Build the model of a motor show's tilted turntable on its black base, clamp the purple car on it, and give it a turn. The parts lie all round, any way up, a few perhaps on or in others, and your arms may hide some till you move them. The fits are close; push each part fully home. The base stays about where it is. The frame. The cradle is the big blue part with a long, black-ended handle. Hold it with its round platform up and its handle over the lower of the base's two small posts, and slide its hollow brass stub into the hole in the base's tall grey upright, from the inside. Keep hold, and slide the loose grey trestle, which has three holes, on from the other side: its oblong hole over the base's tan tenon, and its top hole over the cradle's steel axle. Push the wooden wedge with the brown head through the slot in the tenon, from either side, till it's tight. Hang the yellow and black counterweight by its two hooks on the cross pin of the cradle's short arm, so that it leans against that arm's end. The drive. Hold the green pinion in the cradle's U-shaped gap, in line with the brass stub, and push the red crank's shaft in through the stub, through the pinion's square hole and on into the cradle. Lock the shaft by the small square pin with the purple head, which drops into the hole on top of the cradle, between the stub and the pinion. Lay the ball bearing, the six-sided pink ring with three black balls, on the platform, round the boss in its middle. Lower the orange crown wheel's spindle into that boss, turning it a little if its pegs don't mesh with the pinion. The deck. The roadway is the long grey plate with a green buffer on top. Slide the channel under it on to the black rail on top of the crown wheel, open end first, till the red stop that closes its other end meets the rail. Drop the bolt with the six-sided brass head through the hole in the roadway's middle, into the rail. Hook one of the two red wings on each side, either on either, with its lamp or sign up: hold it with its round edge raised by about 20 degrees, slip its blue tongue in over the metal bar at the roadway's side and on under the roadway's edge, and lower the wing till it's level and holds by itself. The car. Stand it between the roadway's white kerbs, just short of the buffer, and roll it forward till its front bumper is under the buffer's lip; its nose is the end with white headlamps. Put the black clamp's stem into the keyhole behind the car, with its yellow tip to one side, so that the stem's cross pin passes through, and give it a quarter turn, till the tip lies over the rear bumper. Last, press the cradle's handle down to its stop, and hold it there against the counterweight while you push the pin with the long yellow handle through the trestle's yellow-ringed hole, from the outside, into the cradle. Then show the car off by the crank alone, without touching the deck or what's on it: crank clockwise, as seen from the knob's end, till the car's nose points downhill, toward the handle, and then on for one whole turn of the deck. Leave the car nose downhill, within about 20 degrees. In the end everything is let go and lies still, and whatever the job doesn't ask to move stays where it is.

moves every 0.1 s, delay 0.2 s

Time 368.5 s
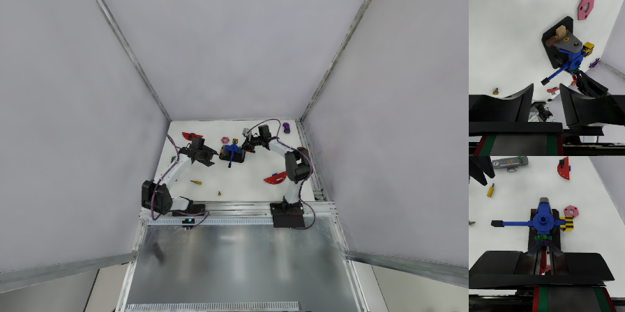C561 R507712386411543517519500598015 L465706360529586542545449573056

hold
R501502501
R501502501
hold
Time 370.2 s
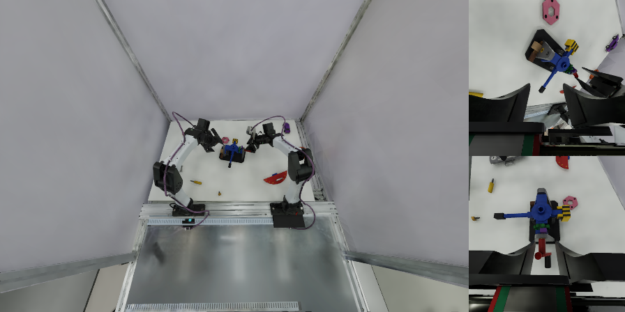C561 R516709386414548517523507597045 L470698379529587541581455538072

R510493524485505522500 L501502531510527514500
R508499526485503523500 L501506531510526513506
R508497527485503523500 L501508531510526513500
R506490524488502522500 L501510532510526513506
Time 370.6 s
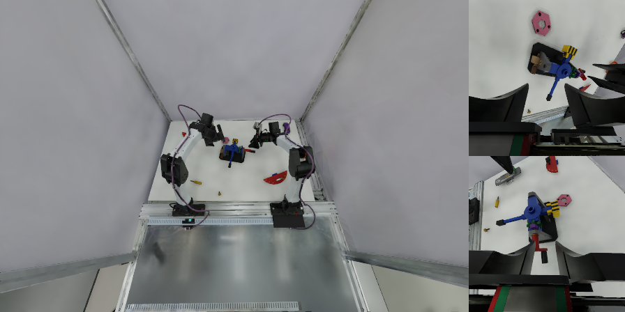C561 R522712392410539520532527591045 L471701388529587540592463514080

R504485520490501521500 L501511533511527513500
R500478512496498517500 L501515533511527513500
R497474507501496513500 L501517533511527513500
R497473504505495510500 L503521535511526513500
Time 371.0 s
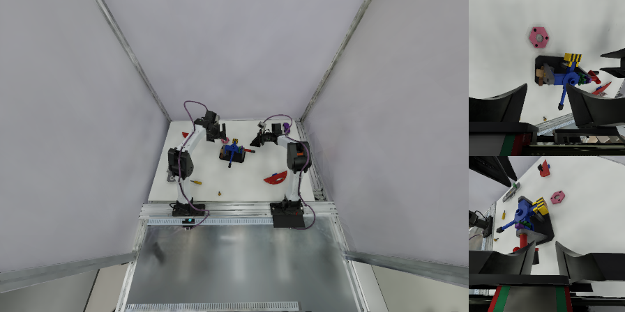C561 R525718399407530521534548581045 L472707398528588539596474489085

R497473503506495508500 L504523538512526512500
R498476502506496507500 L503514529511519509500
R498478502506496506500 L504513527511517507500
R499481502506496505500 L505509526511515506500
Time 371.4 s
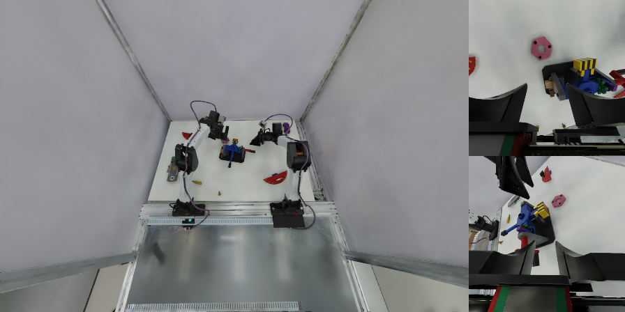C561 R525717400406526521532552580045 L472717405527589537593486466085

R500484501505497504500 L507509528511514505500
R500489500503498502500 L508510526509512504500
R500495499 L507509521508509503500
R500497499 L508504518507507501500
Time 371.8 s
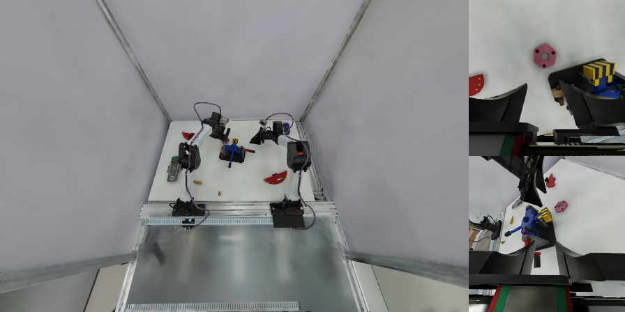C561 R524713400404521519527550582045 L472724410526589537588493453085

R500498499 L508500517508505500500
L508499516507504500500
L508499515507503500500
L508501513506503500500
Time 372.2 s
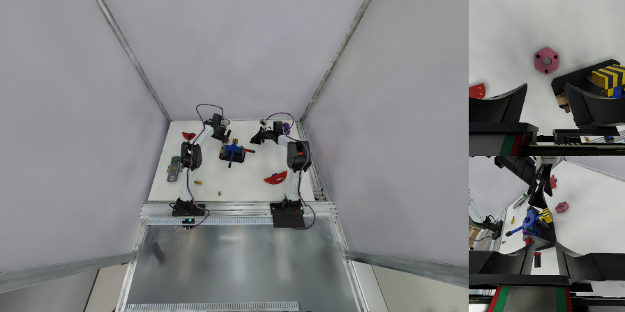C561 R525712400404520518526550583045 L472729413526589537586496449085

L508501513506503500500
L508501512505503500500
L508499510504503500500
R500498501 L508498509504503500500
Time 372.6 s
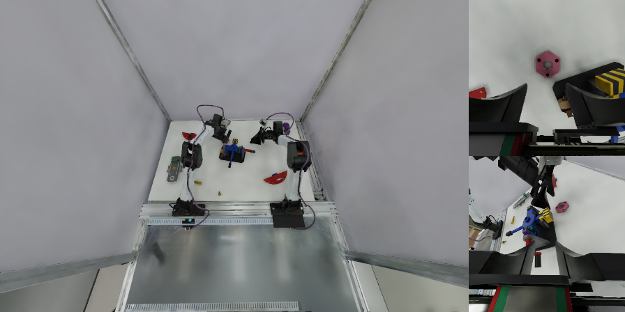C561 R525712400404520518526550582045 L472731414526589538585498448085

L508493509505502499500
L508490509505502499500
L507489509505502499500
L507489509505502499500
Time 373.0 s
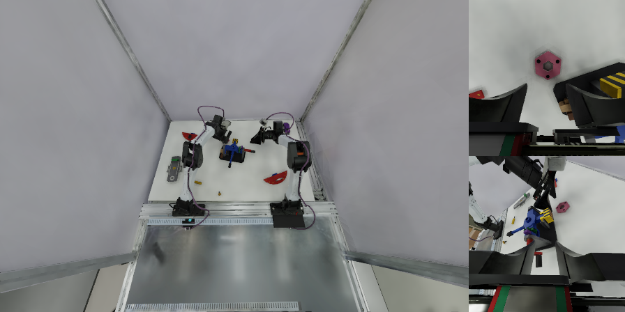C561 R525711400404520518526550582045 L472733415526589537585498447085

L507491508505502499500
L505494506503501499500
L502497503
L500498502
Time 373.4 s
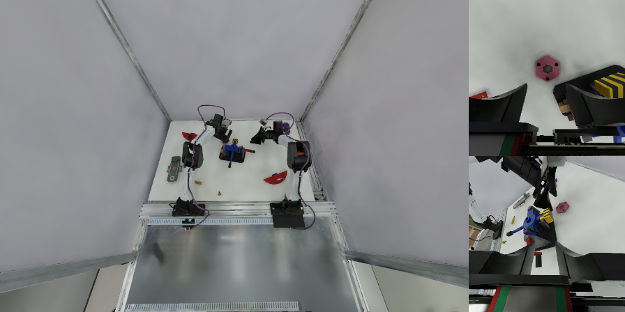C561 R525711400404520518526550583045 L474731416527588540584499446085

hold
L499502499
L498502499
L499502499
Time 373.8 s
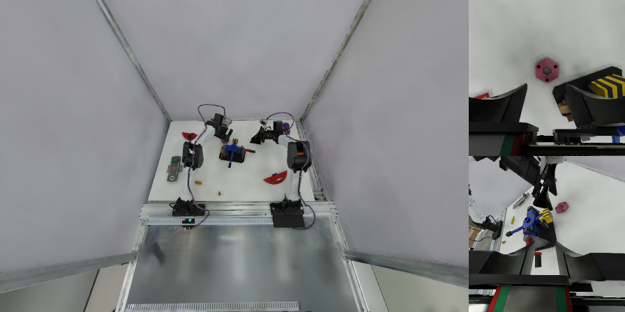C561 R525711400404520518526550583045 L475730417528587541584499445085

L499502499
L499502499
L499501499
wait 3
L501506502
L504512506
L505517508
L505518508
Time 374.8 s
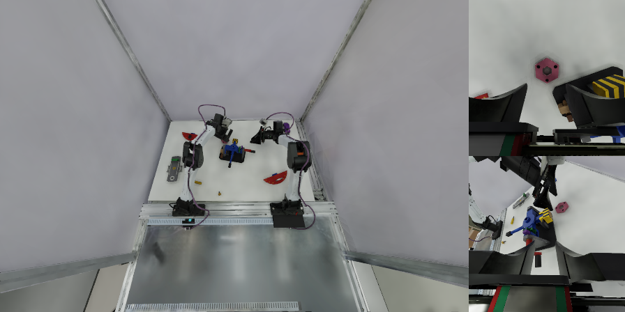C561 R525711400404520519527550583045 L475731417528587541584499445086

L504512505
L505506506
L506502508503500499500
L506499508503500499500
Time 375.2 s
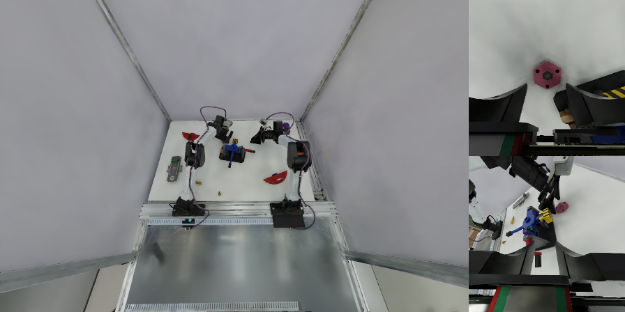C561 R525711400404520519527550583045 L475738418527588538584499445086

L506502507503500499500
L506504507
L506505506
L506505505
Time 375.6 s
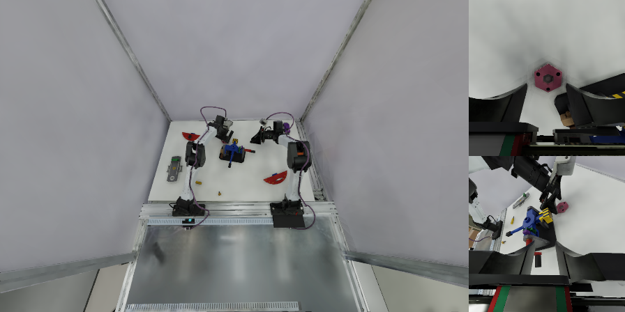C561 R525711400404520519527550583045 L476738420527588539584499445086

L506504505
L506502505
L507501505
L506500504
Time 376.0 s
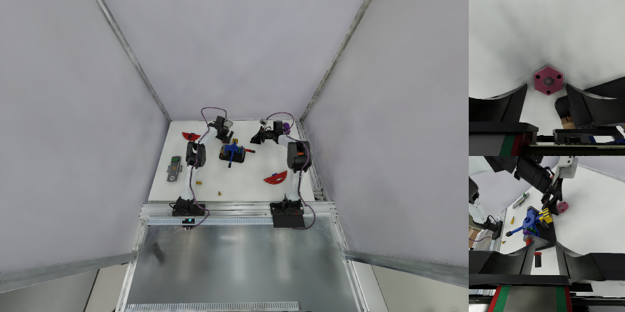C561 R525711400404520519527550583045 L476740420527588539584499445086

L506500503
L506499503502500500490
L505500503502500500490
L506499503502500500492
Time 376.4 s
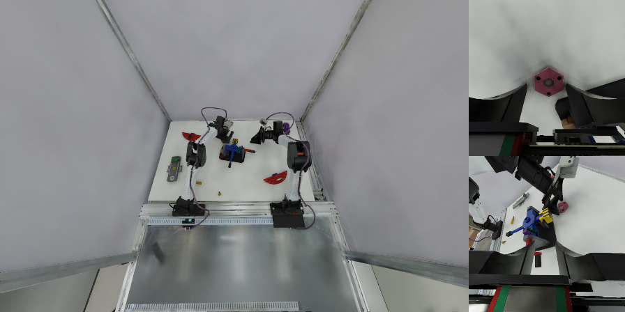C561 R525711400404520519527550583045 L476741421527588540584499445085

L505500502
L505499502
L503500501
L501500501500499499460
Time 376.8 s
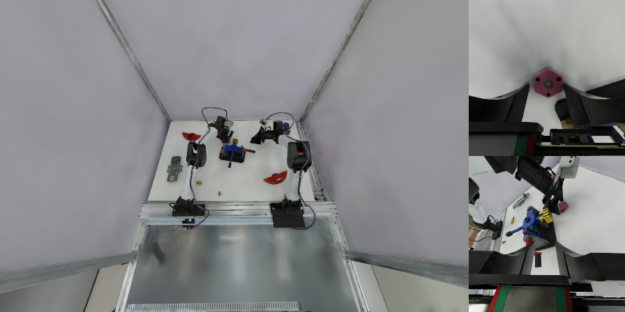C561 R525711400404520519527550583045 L477741421527587540583500445077

L499500501500499500460
L498501500499499500460
L498501500499499500460
L498500500499499500460
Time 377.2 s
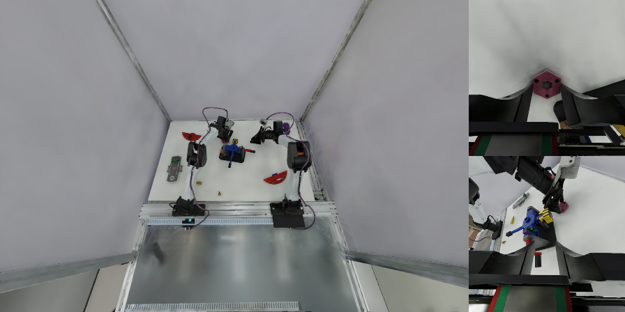C561 R525711400404520519527550583045 L478740422527587541583500445059

L498501499499499500460
L498501498
L498501498
L498501498
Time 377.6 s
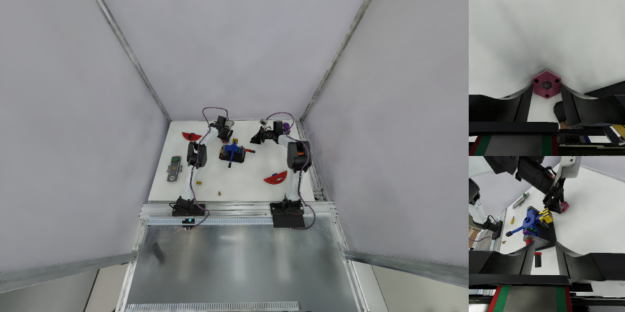C561 R525711400404520519527550583045 L478740422527587542584500445059

L498501498
L498501498
L499501498
L499501498
L499501498
L499501498
L499501498
L499501498
L499501498
L500501498
L500491499
L499481500
L499465503503502501490
L501452509509504501490
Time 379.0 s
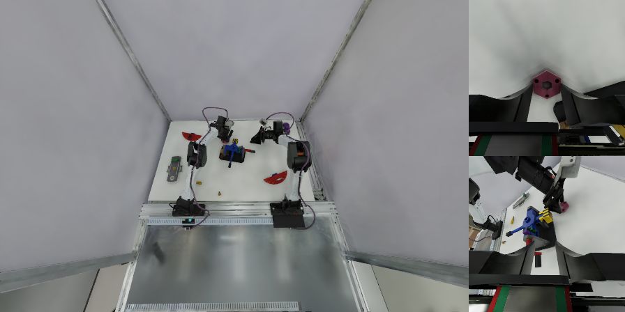C561 R525711400404520519527550583045 L478740422527587541584500445059

L499438513515507503490
L496423516520510505490
L498424517520509503490
L501428517519507500490
